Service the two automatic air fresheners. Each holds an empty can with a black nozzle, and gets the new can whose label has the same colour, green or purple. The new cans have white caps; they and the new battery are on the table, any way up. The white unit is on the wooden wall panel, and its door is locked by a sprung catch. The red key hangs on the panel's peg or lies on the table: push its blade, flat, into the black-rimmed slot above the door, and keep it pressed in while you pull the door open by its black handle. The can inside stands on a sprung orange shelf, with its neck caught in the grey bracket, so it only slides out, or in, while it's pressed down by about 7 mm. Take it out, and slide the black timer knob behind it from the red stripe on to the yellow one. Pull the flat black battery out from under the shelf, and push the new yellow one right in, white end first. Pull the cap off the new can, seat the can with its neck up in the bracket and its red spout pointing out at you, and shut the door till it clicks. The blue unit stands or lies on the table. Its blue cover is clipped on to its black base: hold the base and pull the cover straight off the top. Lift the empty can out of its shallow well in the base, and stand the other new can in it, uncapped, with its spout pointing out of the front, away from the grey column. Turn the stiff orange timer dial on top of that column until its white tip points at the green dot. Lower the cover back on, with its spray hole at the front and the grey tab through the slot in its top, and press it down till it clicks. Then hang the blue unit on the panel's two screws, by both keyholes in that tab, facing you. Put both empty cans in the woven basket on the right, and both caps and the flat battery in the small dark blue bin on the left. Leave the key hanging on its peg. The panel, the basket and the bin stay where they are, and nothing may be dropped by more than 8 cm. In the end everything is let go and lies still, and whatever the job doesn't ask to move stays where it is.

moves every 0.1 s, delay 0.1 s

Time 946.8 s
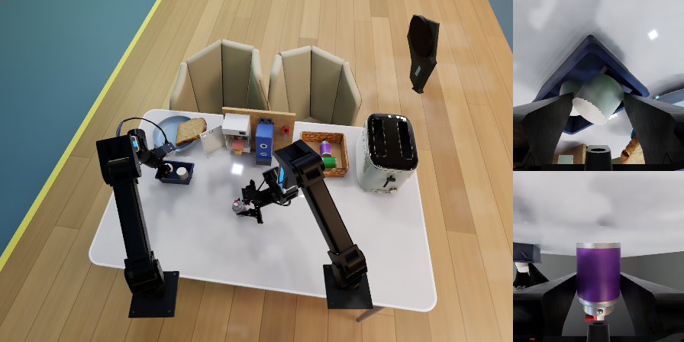C558 R477762370413547486518505402047 L403762417526594524438497579054

L501485496501500497500
L501480499502500496500
L501481506504501497500
L502482506504501497500
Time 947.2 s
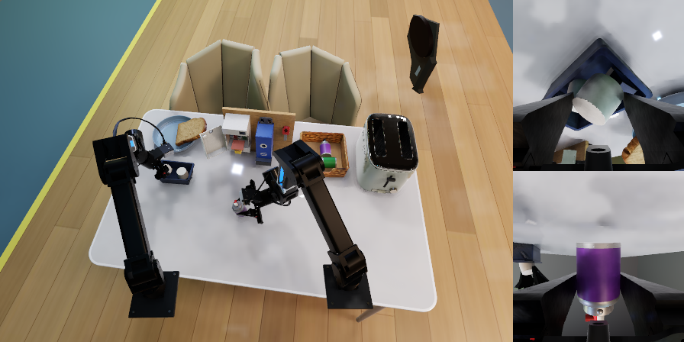C558 R477762370413547486518505402047 L403759414528593523437500578054

L503483504503501498500
L502482505504501498500
L502484505504501498500
L502486504504501497500
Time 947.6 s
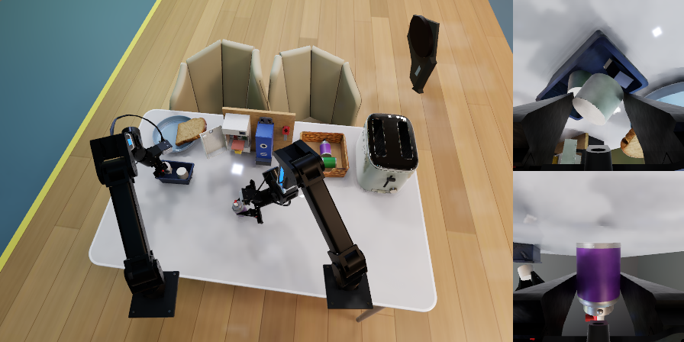C558 R477762370413547486518505402047 L403755414530592524437500578054

L502485504504501497500
L502484505504501498500
L502486505503501498500
L502490505503501498500
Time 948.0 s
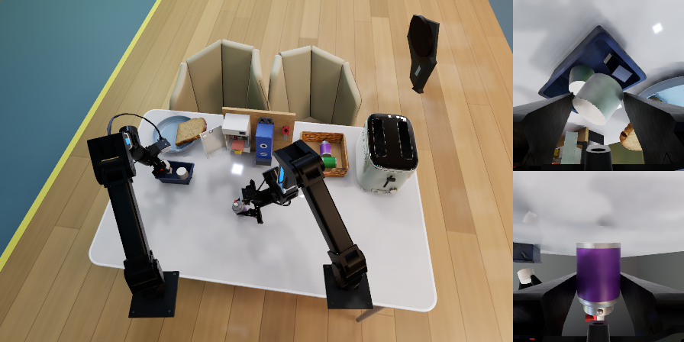C558 R477762370413547486518505402047 L403753414531591526437500578054

L502492505503501499500
L501493506503502499500
L501493506503502499500
L501493506503501499500
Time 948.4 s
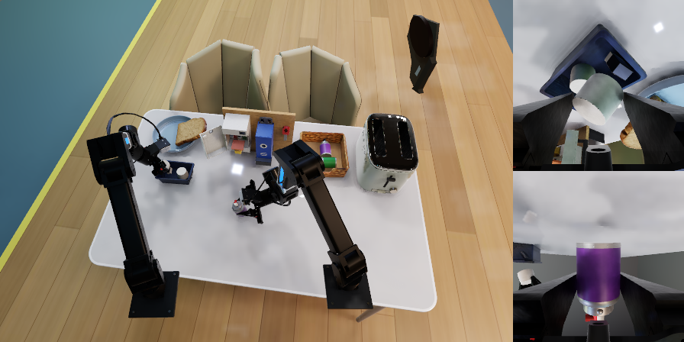C558 R477762370413547486518505402047 L403752414532591526437500578054

L501495503
L500496503
L500497502
hold
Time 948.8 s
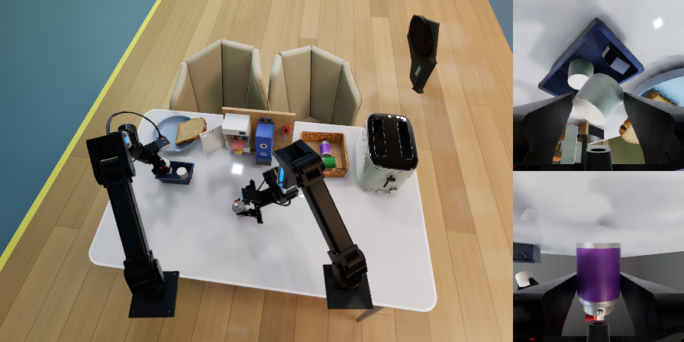C558 R477762370413547486518505402047 L403751415533590527438499578054

hold
L502501499498494500500
L503504498495489499500
L503506497493485499500
L504507496492484499500
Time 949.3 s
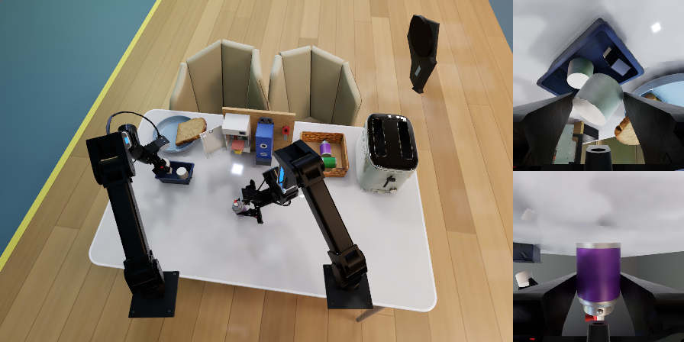C558 R477762370413547486518505402047 L404751415531591527430503571054

L504507496492484499500
L502506497492484499500
L502506497492483499500
L502507496491483499500
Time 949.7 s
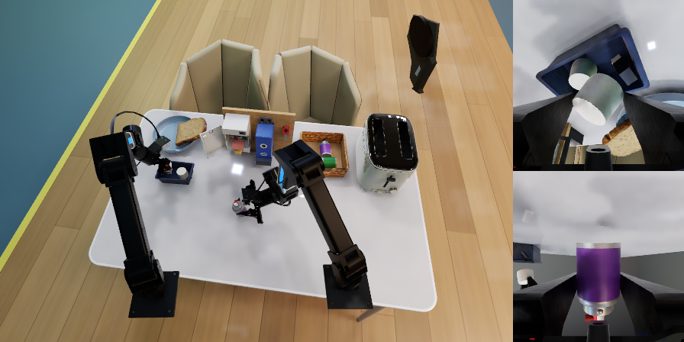C558 R477762370413547486518505402047 L405753414529592525419510558054

L503509495492484499500
L503510494492485499500
L502514495493488500500
L501517496494491500500
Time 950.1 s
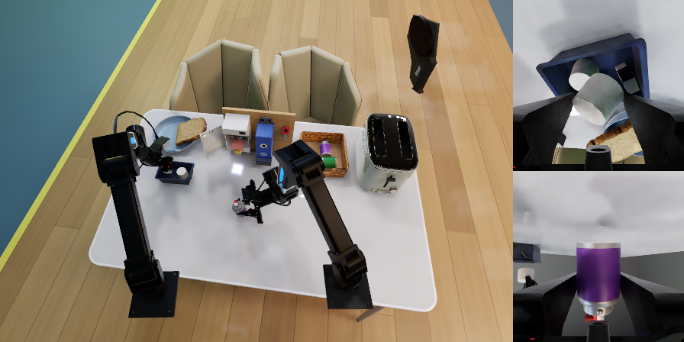C558 R477762370413547486518505402047 L407755413526594522409516539054

L500521497496495501500
L499520499
L498515500
L498513501
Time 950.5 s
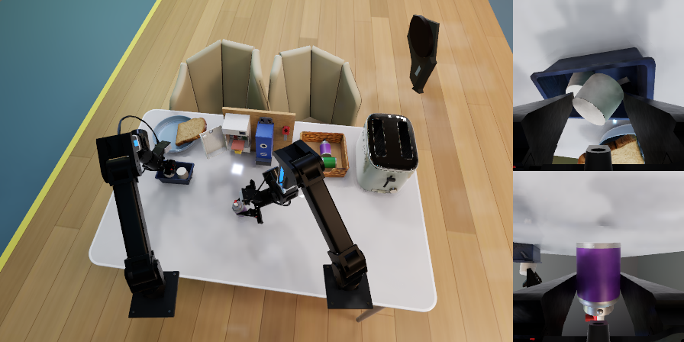C558 R477762370413547486518505402047 L407760412526594520408518534054

L498512501
L499513499
L499513499
L499510499
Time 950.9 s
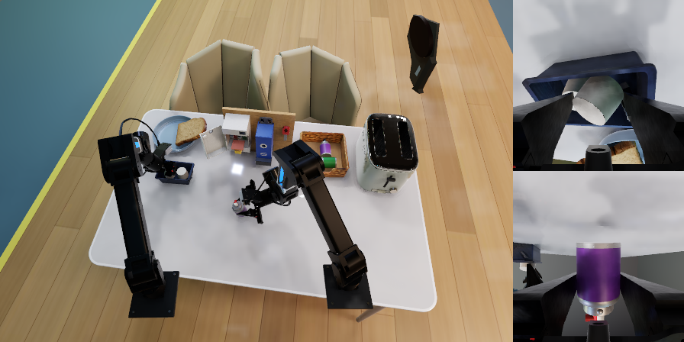C558 R477762370413547486518505402047 L407764413526594520408518534054

L499509499
L499510500
L499511499
L499508498499500501510
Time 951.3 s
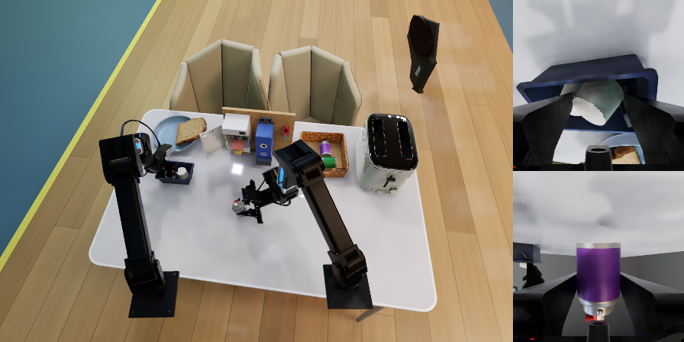C558 R477762370413547486518505402047 L407766413526594520408518534054

L499505499499500501510
L499504499499500501505
L499505499
L499505498
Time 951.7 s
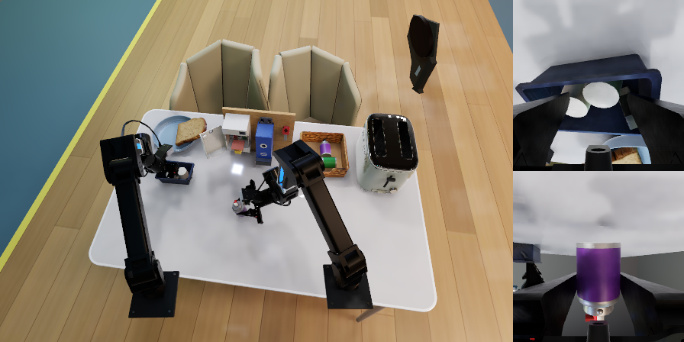C558 R477762370413547486518505402047 L407766413526594521408518535064

L499505497
L499504497
L498503498
L498503498
L498503498
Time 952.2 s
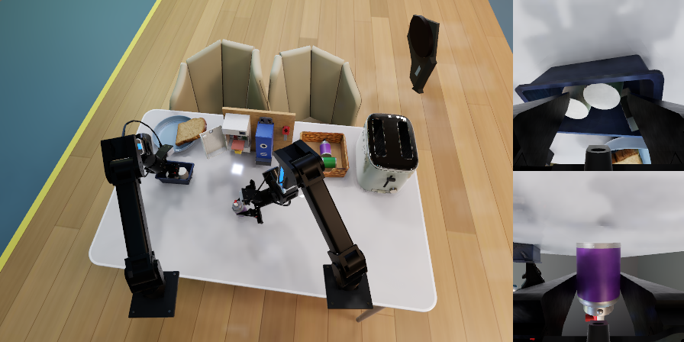C558 R477762370413547486518505402047 L408766413526594520408518535064

L498502499
L498501499
L498501499
L498501499
L498501499
L498501499
L498501499
L498501499
L498501499
L498501499
hold
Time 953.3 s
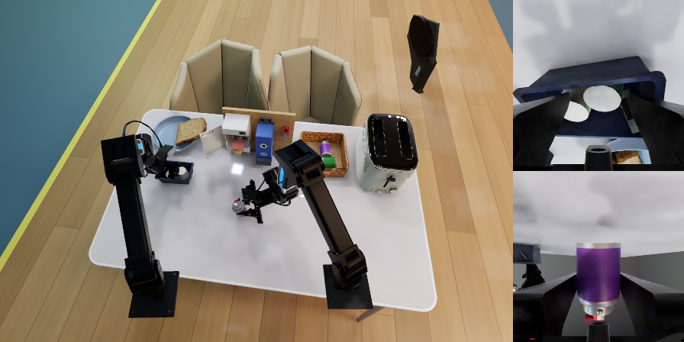C558 R477762370413547486518505402047 L408767413525595520408517535063

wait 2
R500499515498501505490 L499492499
R500498530496503510490 L499483499
R501497531496503510490 L500481500
R500496531496503510490 L501469504
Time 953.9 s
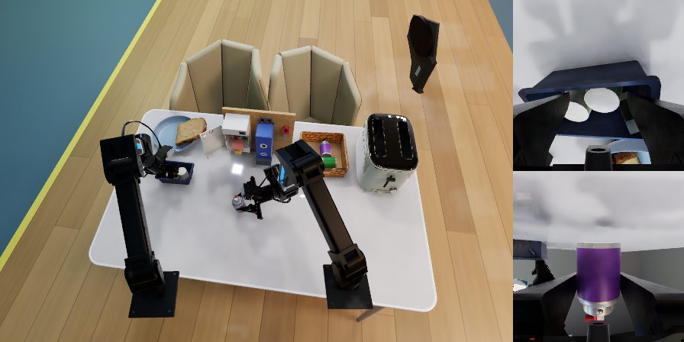C558 R478762379408538488515503401047 L406765411523596518407516533063

R498496532495502511490 L506459505503501498500
R499496529495502510490 L510457506503502497500
R501505520496502507490 L511473506503502497500
R500513511498501504490 L512488504502502496500
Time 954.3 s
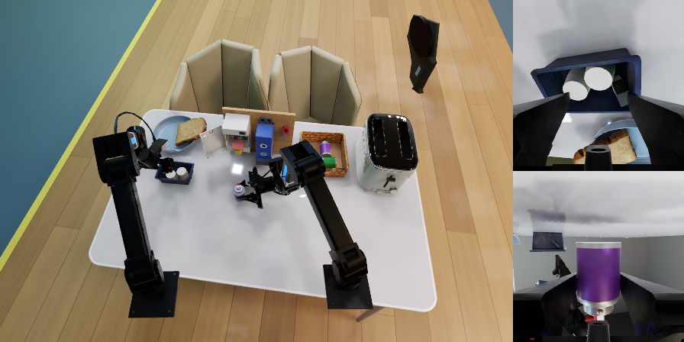C558 R477762389404526489512501401047 L404754412521596519407514533063

R499515505 L512492504502502496500
R499510502 L512492506503502496500
R499505502 L512492506503502496500
R499503501 L511491507503502496500
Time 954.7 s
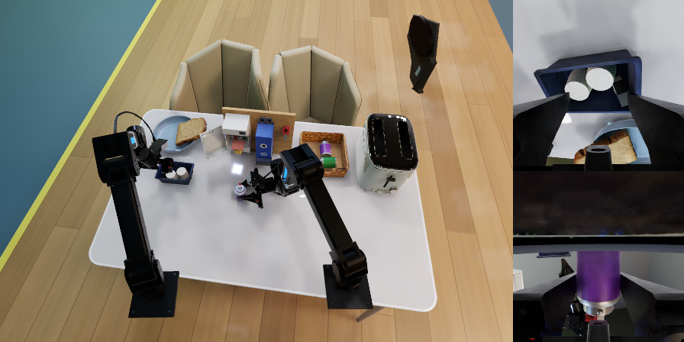C558 R477767390404525489511499401047 L405754411522596518407515532063

R499502501500500501528 L509492507503502497500
R499500501500500501528 L506494504
R500501501500501500523 L504497502
R500502501500501499505 L502498501
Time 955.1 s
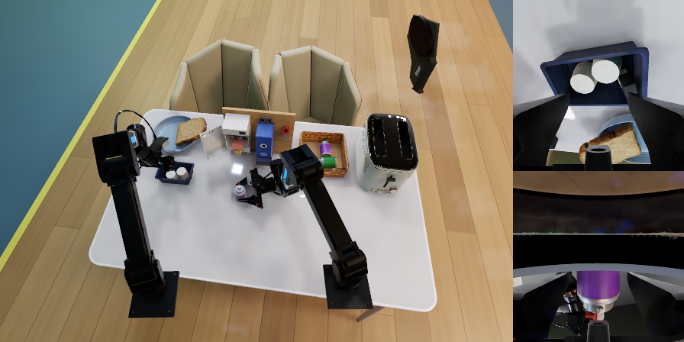C558 R477766390403523488512500401071 L407752412524595520407517534063

R501503501
R500503501
R500503502
R515499504
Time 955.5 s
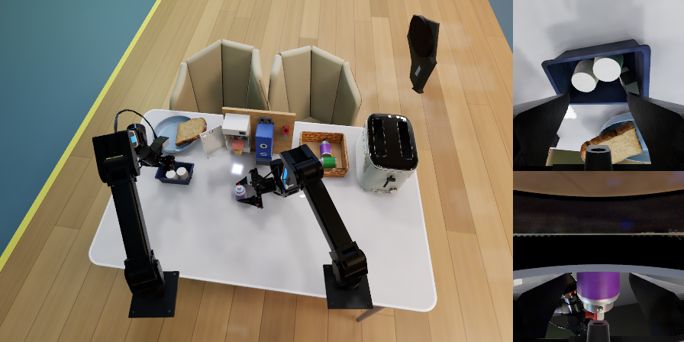C558 R477767390404523488512499401073 L407752412525595520408517534063

R529494505500501498500
R529491505
R519488504500502496500
R511488499499503491500
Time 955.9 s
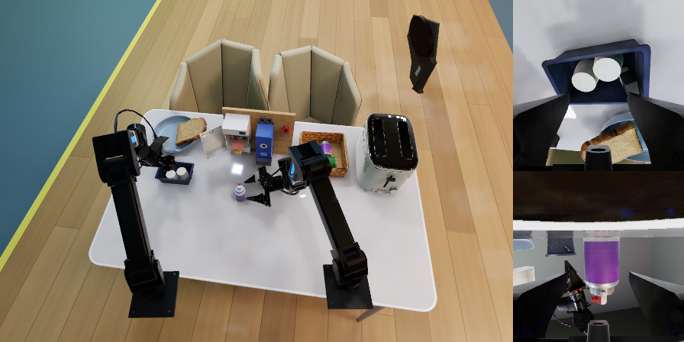C558 R487765392404527491509497400073 L407752412525595520408517534063

R504488500498505486500
R501489502498506484500
R498490501497507482500
R497490500496508481500
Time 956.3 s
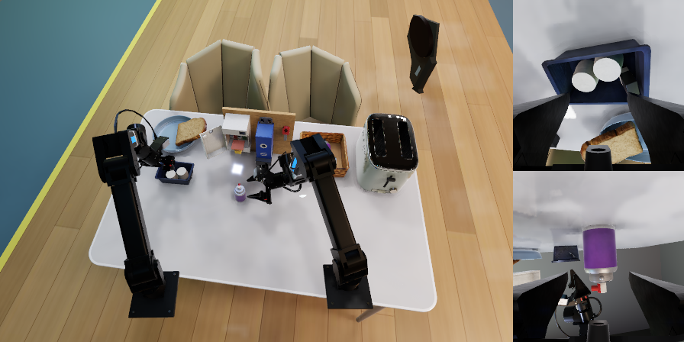C558 R488761391410543495502494400073 L407752412525595520408517534063

R496491501496509481500
R496492501495509481500
R497493500495509481500
R498493500495509481500
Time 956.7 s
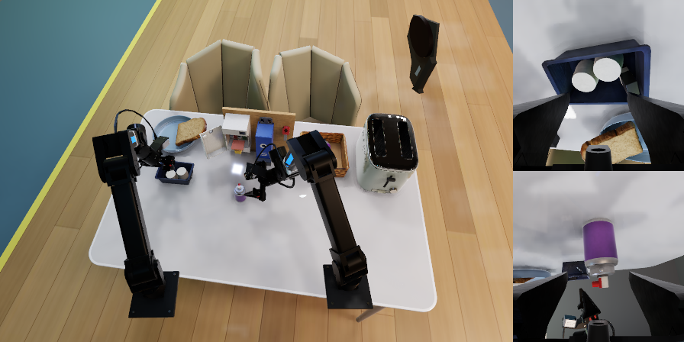C558 R486757391425566501489489401073 L407752412525595520408517534063

R497493501496509481500
R497493501496509481500
R497494501495510481500
R498494501495510481500
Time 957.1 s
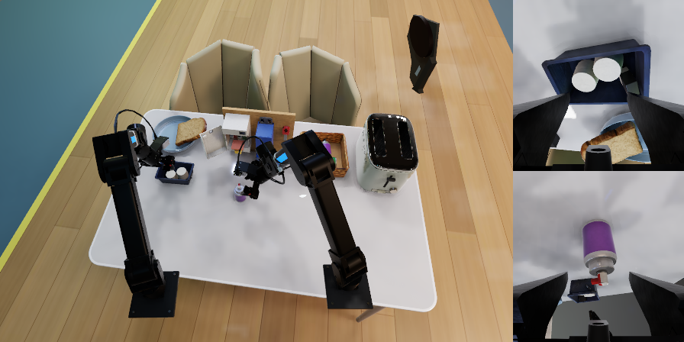C558 R484755391443582504477488403073 L407752412525595520408517534063

R498494500496510481500
R498494500496510481500
R498494500496509481500
R499497499495510481500
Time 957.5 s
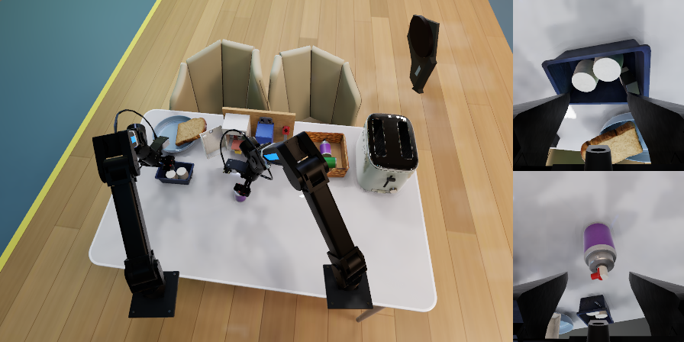C558 R482753391462592505466491406073 L407752412525595520408517534063

R501500496494510480500
R501499496495510480500
R501499497495510480500
R502499497495510480500
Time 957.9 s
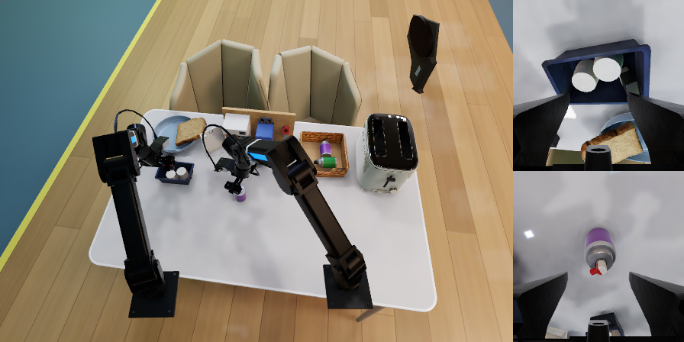C558 R480752391486599503454496411073 L407752412525595520408517534063

R505500496496507487500
R506500496498503493500
R503499499
R502499502
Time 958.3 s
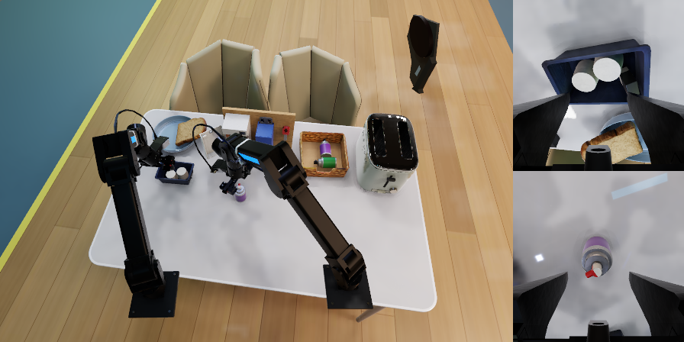C558 R480752390500600499449499414073 L407752412525595520408517534063

R502499502
R501499502
hold
hold
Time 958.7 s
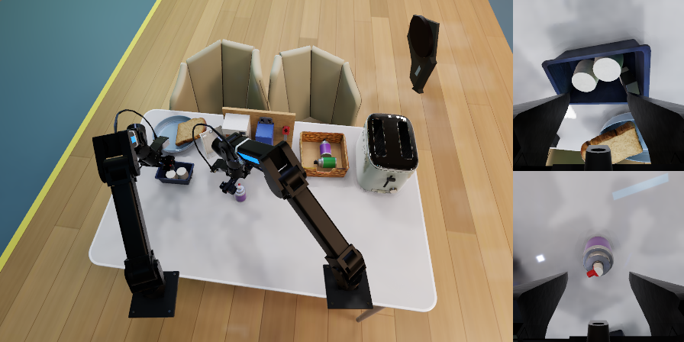C558 R480751390500600499449499414073 L407752412525595520408517534063

hold
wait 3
R500510500
R499520499
R498527499
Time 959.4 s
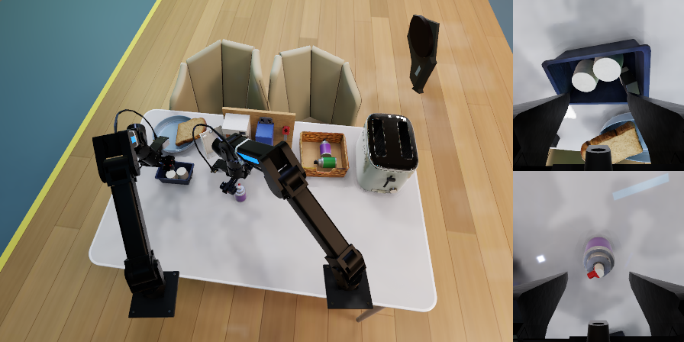C558 R481755390501600499449499414073 L407752412525595520408517534063

R498528499
R498519500
R499510500
R499503501501500501460
